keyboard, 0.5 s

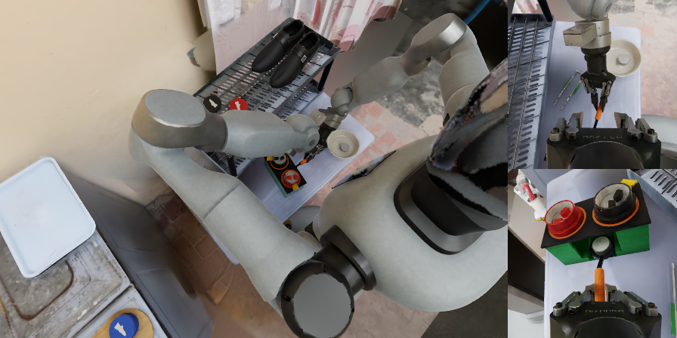R 232 1050 423, -39 74 -54, -46 34 82, 17. L 197 855 399, 29 91 31, 73 0 -68, 50. Camera 1091, 0 94 34, 100 0 0

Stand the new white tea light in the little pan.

R> a17 f1 s9 x17
